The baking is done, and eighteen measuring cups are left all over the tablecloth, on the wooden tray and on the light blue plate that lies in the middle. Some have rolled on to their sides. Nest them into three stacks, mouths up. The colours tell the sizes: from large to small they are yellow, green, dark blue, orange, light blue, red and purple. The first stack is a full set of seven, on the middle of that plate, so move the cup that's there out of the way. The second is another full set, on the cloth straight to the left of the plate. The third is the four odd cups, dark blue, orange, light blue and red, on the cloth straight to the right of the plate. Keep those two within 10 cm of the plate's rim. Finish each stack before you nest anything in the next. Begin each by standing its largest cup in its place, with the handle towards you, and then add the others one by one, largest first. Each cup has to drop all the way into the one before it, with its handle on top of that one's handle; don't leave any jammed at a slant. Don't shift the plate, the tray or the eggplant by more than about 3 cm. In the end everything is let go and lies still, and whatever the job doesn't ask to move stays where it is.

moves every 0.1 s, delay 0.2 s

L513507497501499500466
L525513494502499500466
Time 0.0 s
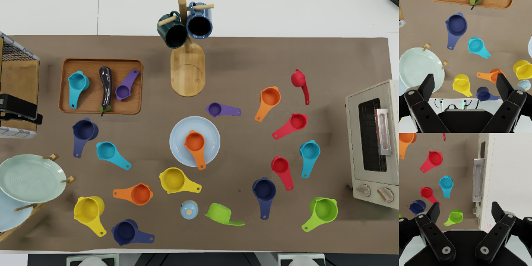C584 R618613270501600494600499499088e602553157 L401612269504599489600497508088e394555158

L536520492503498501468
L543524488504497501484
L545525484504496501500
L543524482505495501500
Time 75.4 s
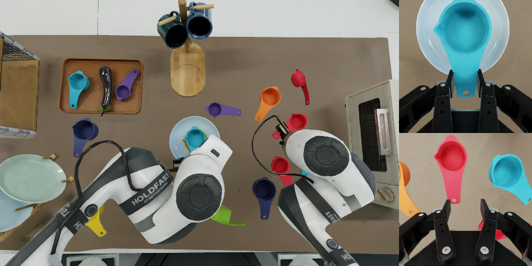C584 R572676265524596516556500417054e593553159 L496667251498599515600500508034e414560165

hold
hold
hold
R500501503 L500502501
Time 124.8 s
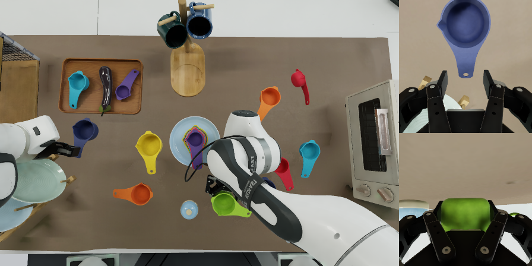C584 R518687210489560421598496483074e575571186 L391671259500600500596500473055e392553151

R492502498496500504490
R495502499497500503490
R496502500
R498500500
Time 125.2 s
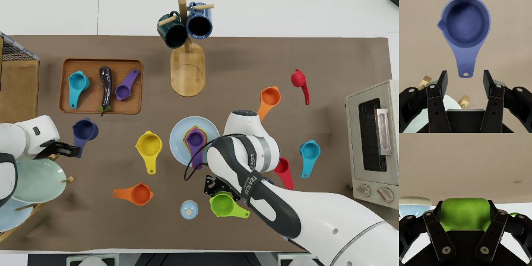C584 R516687209486556419598499482074e574572187 L391671259500600500596500473055e392553151

hold
R500498499
R500498499
R501498499
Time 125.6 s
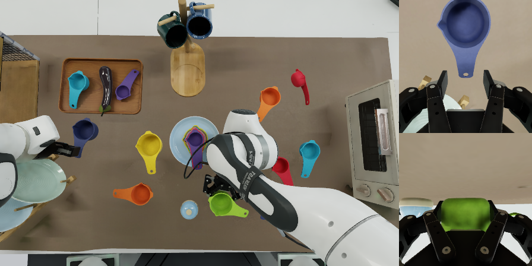C584 R515688209486555418598500482074e574574189 L391671259500600500596500473055e392553151

R501499499
R502499499
R502499499
R502499499
R501499499
R501499499
R502499499
R502499499
R502500499
R502501498
R502501498
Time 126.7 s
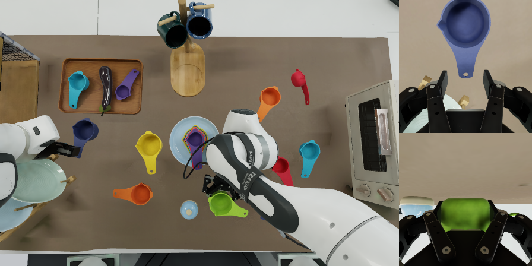C584 R515687210485556418598500483074e574573188 L391671259500600500596500473055e392553151

R502501499
hold
hold
hold
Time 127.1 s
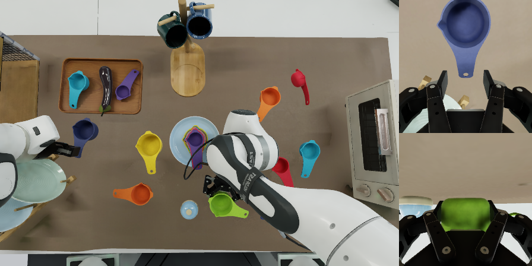C584 R515687209486555418598500483074e574573188 L391671259500600500596500473055e392553151

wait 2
R500501501500500499514
R500501501500500499514
R500501501500500499514
R500501501500500499508
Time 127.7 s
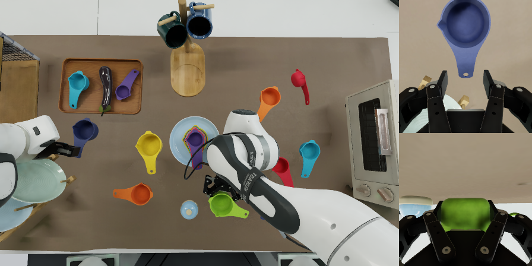C584 R515687209486555418598500482080e574573188 L391671259500600500596500473055e392553151

R500504501
R500508501
R500509506
R501509510
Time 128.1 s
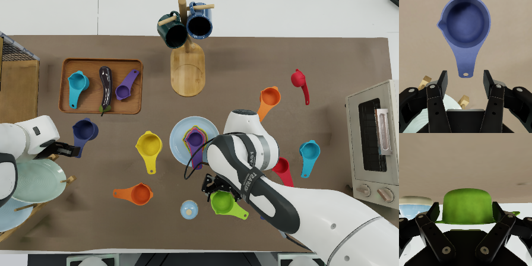C584 R516687209485555418598499482088e575573188 L391671259500600500596500473055e392553151

R503503522
R504498534
R505492543
R506489548
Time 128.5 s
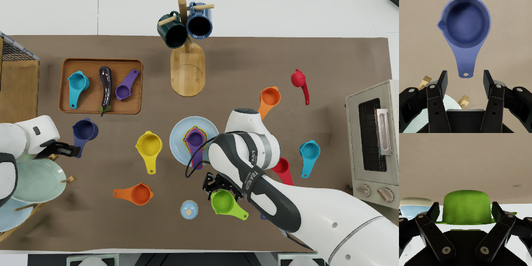C584 R517687212485557419598500481088e575574189 L391671259500600500596500473055e392553151

R506489537503492499500
R505490526507486498500
R504491511512481498500
R503490500514477499500
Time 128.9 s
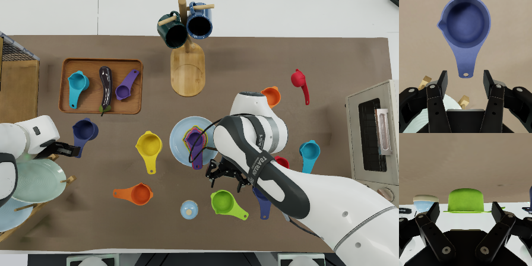C584 R520683224487560421599500484088e575575190 L391671259500600500596500473055e392553151

R504489493516475500500
R506489490518475502500
R509490488519475503500
R512492485519476504500
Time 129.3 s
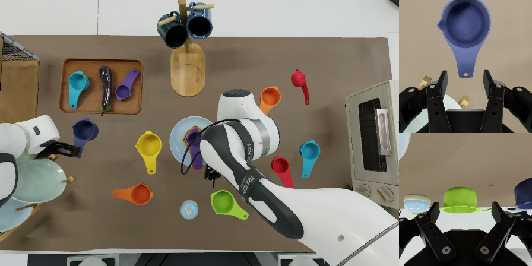C584 R520680224502569428600498502088e574572187 L391671259500600500596500473055e392553151

R514492484519476505500
R514493483518475506500
R515493483518475507500
R514493483517475508500
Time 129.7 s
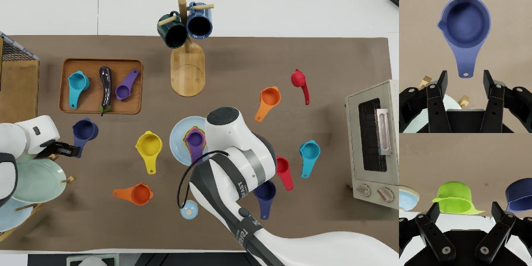C584 R522677222514582445597498523088e575564176 L391671259500600500596500473055e392553151

R514493484517475509500
R514493484517475509500
R514493484517475510500
R514492484516475510500
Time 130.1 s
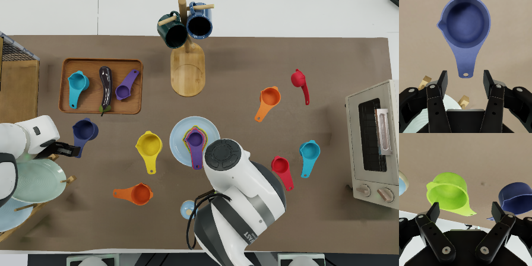C584 R524675218518591463590500543088e581557163 L391671259500600500596500473055e392553151

R514492483515474511500
R513491484515474512500
R513491484515475513500
R513491484514475513500
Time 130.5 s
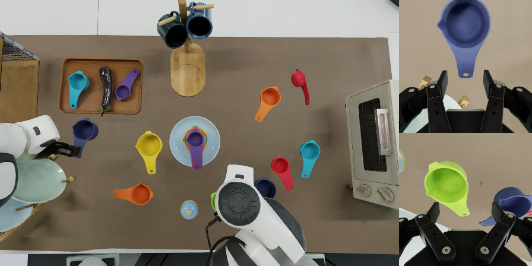C584 R527674214514597481578501562088e588552148 L391671259500600500596500473055e392553151

R510493487510481509500
R508494487509483509500
R505495488507485509500
R503496489506484510500
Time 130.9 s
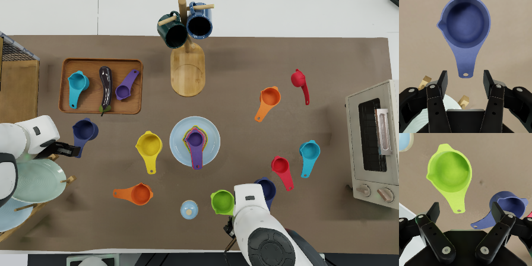C584 R531672211505600496564500577088e597550135 L391671259500600500596500473055e392553151

R501497490504488509500
R500498490504488510500
R499500490504487511500
R499502489504485512500
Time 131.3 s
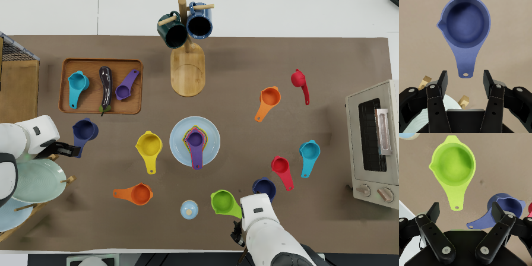C584 R533672209497600504553498585088e603551127 L391671259500600500596500473055e392553151

R498501490503488509500
R498499492502491507500
R496496494501494504500
R494495496500496504500
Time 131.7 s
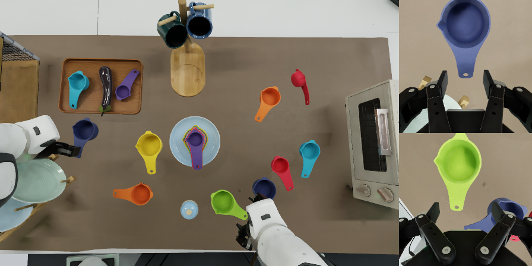C584 R534674207489599507545499589088e607552124 L391671259500600500596500473055e392553151

R493495497500497503500
R493496497499497503500
R495497497499498502500
R497497498
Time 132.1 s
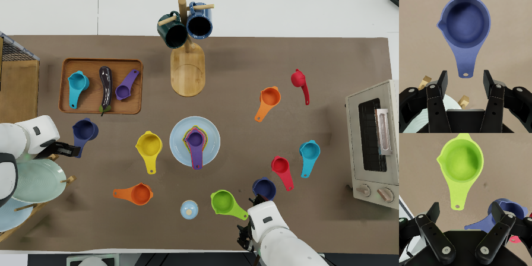C584 R533673207488599507543499590088e609552123 L391671259500600500596500473055e392553151

R499498499
hold
hold
hold
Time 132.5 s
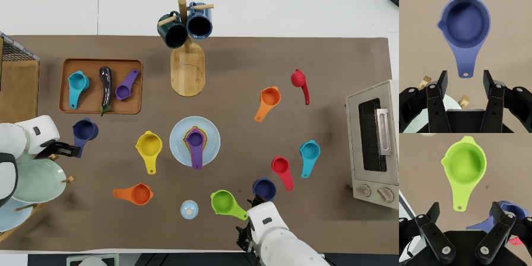C584 R532672206486599506542500591088e609552123 L391671259500600500596500473055e392553151

hold
R501504494500505500466
R502508488500510500466
R501515489500512499468
R499518492501512499483
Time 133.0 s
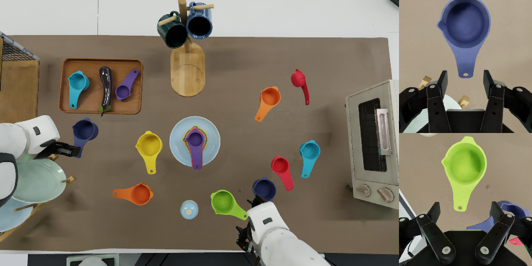C584 R533673206486599506544501590071e609552123 L391671259500600500596500473055e392553151

R498518497502510500500
R498517501502508500500
R498516503501506499500
R497516504500504499500
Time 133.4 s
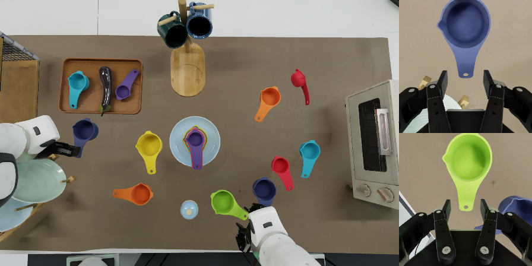C584 R533677203486599507550501586054e609552123 L391671259500600500596500473055e392553151

R496516505500504499500
R496518506500504499500
R496518506500503499500
R496516505500503498500
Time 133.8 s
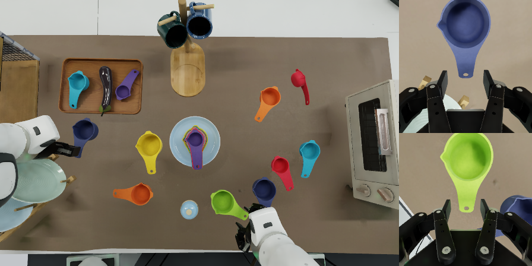C584 R533679203486599508551501586054e608552123 L391671259500600500596500473055e392553151

R496513504500503498500
R496510504500503499500
R497507505500503499500
R497506505500503499500
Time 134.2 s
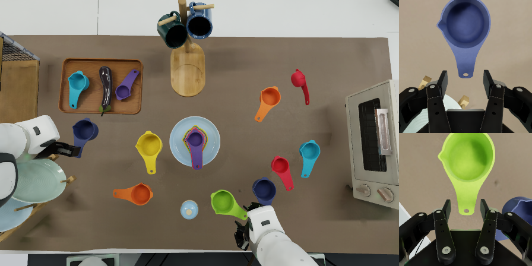C584 R533681203486599508551501586054e606552126 L391671259500600500596500473055e392553151

R497506505500503499500
R497506505
R498505505
R498503504
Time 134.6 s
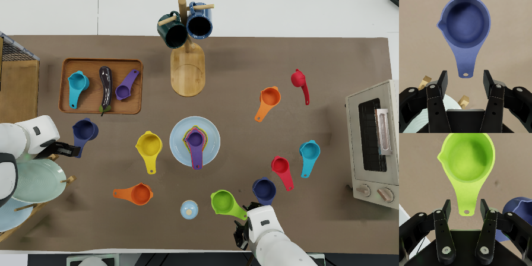C584 R532682203486599508553500585054e605551127 L391671259500600500596500473055e392553151

R498500504
R499498502
R500498501
R501498499
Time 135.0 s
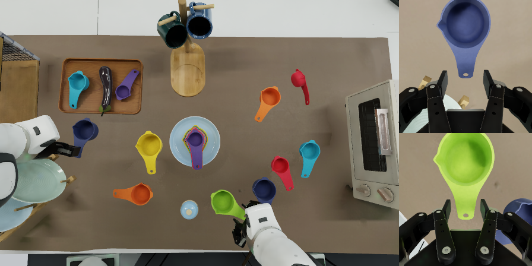C584 R532683204487599508554501584054e603551128 L391671259500600500596500473055e392553151

R502499499
R502499499
R502499499
R502499499
R502499499
R502499499
R502499499
R502499499
R502499499
R502499499
R502499499
R501499499
R501498499500500500460
R501498499501500500460
R501498499501500500460
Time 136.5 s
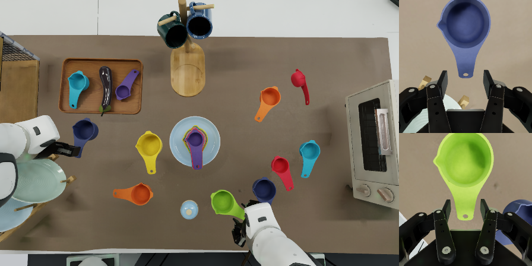C584 R531683204487599508554500584053e603551128 L391671259500600500596500473055e392553151

R501498499500500500464
R501486499500501500467
R500474499500501500467
R492463504500505500467
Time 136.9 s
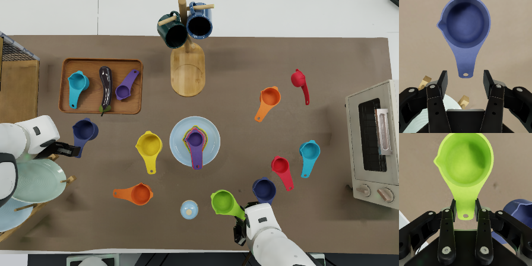C584 R532682204487599508553500585034e604551127 L391671259500600500596500473055e392553151

R484457510501509500490
R473461516501512500490
R465469520501513500490
R459480524499513500490
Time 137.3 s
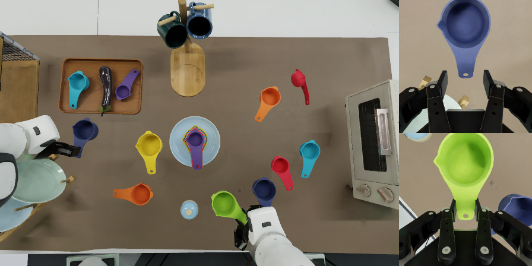C584 R530671205488599509560500580034e607552122 L391671259500600500596500473055e392553151

R455488526498513500490
R451495529497513499490
R448500530497513499490
R446503531496513499490
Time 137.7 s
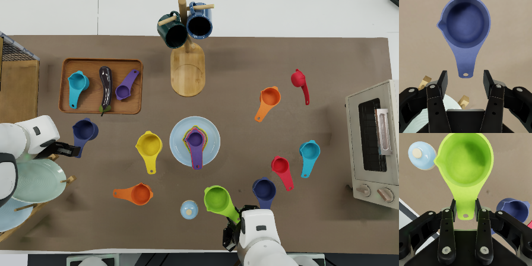C584 R520663210489598514570498571034e603552123 L391671259500600500596500473055e392553151

R445504530496513500490
R445505530496512500490
R445505530496512500490
R444505529496513500490
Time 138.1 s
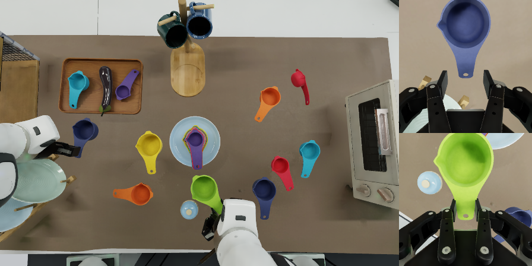C584 R508661217491598515580498561034e595551133 L391671259500600500596500473055e392553151

R444506529496513500490
R443507529496513501490
R443508529496513501490
R443509530496513501490
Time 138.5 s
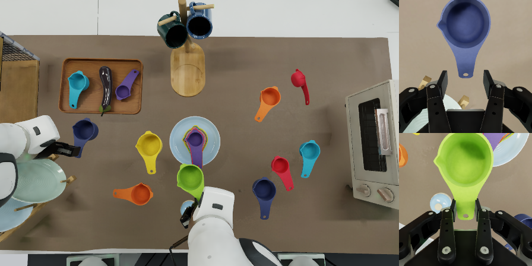C584 R496659223494598516587497549034e587552144 L391671259500600500596500473055e392553151

R442510529496513501490
R441512528496512501490
R440513527496512501490
R439515525496512501490
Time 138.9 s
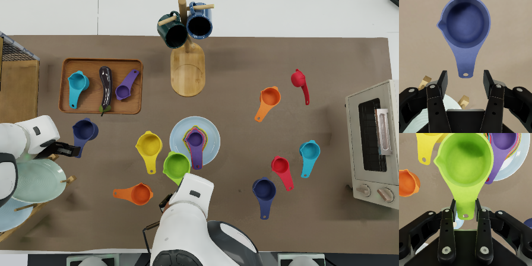C584 R484657231496598517593498536034e579555155 L391671259500600500596500473055e392553151

R439517525496513501490
R452518519496509501490
R456521518496508501490
R460522517496507500490
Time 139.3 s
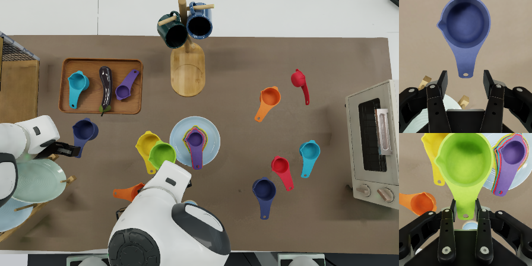C584 R471657237497599517597499524034e572560165 L391671259500600500596500473055e392553151

R462521516497507500490
R467520512497505500490
R470523510498504500490
R475525508498504500490
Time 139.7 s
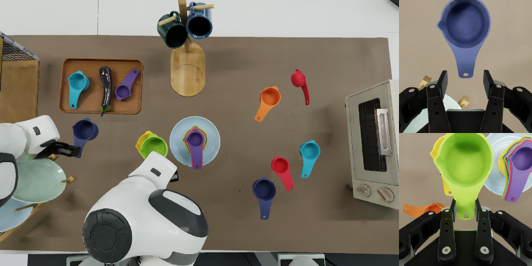C584 R464658241498599516599499516034e566565171 L391671259500600500596500473055e392553151

R477526507498504500490
R479526506498503500490
R479525506498502500490
R480525505498502500490
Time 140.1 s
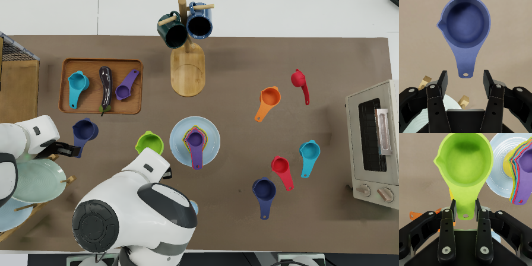C584 R461660243498599516599500512034e563568173 L391671259500600500596500473055e392553151

R480525505498502500490
R481524504
R483523503
R485521502
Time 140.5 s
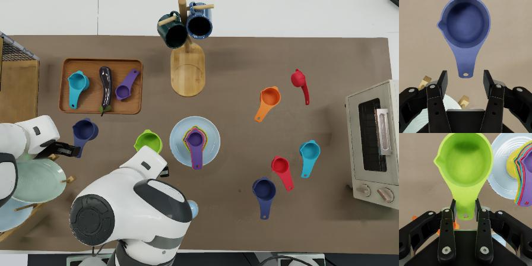C584 R459662244498599516600500509034e561570175 L391671259500600500596500473055e392553151

R487519501
R488518501
R488518501
R489518500
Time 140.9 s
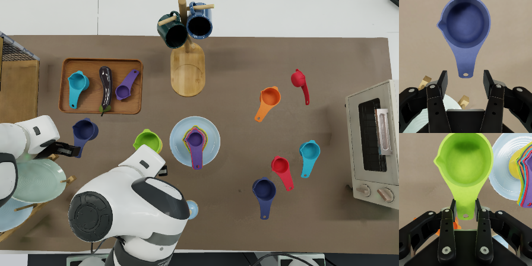C584 R458663245498599515600500509034e559572176 L391671259500600500596500473055e392553151

R492515500
R495510501
R498503501
R501498501
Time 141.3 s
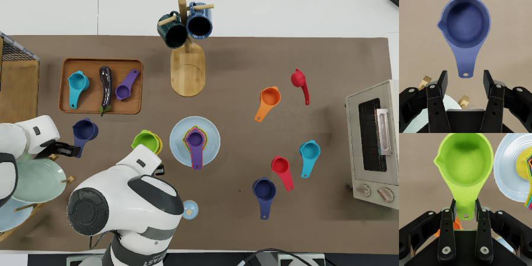C584 R455668245499599514600500509034e557574177 L391671259500600500596500473055e392553151

R502495500
R503496499
R504497498
R504498497
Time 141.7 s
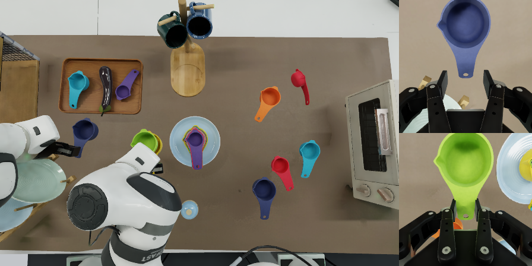C584 R454668245498599514600500509034e556575178 L391671259500600500596500473055e392553151

R504498497
R504498497
R503499498
R503500497
R503501498
R502501498
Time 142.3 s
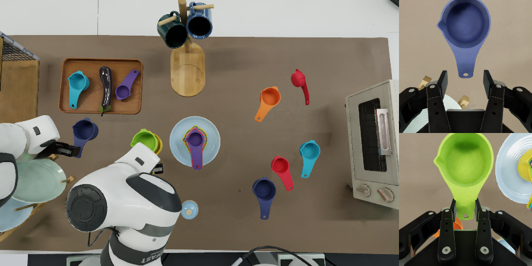C584 R455667245499599514600500509034e557575177 L391671259500600500596500473055e392553151

hold
hold
hold
hold
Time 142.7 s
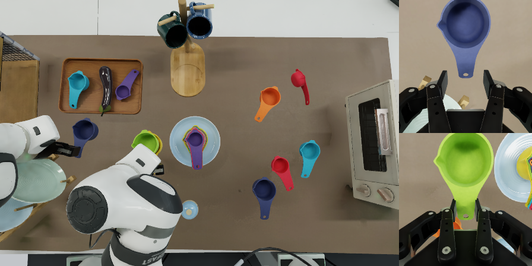C584 R456667245499599514600499509034e557574177 L391671259500600500596500473055e392553151

hold
R499502501 L500503500
R499504501 L500506500
R499506501 L500509500
R498507501 L500512500
R498507502 L501515500
R498508502 L501516500
R497508503 L501516500
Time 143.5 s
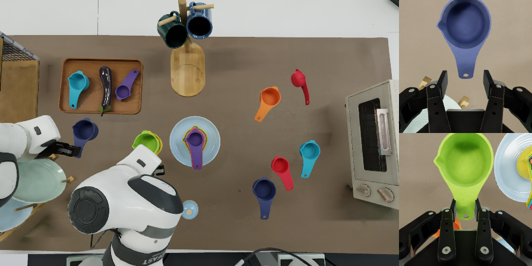C584 R456668244500599514600499509034e557574177 L391672259500600499596500473055e392553152

R497507503 L501513499
R497508503 L500512499
R496509503 L501512499
R496510503 L501513499
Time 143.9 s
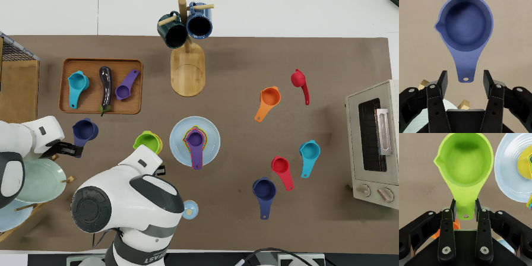C584 R456670244500599514600499510034e557574177 L391675259500600499596500473055e392554154

R496510503 L501513499
R496512504 L501513499
R495513504 L501513499
R495513504 L501512499
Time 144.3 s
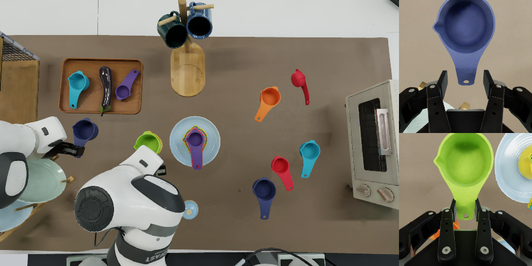C584 R457671244499599514600499510034e557574177 L391677259499600499596500473055e393554155

R494515504 L501511499
R494515504 L501510499
R494515504 L501509499
R494515504 L501508498
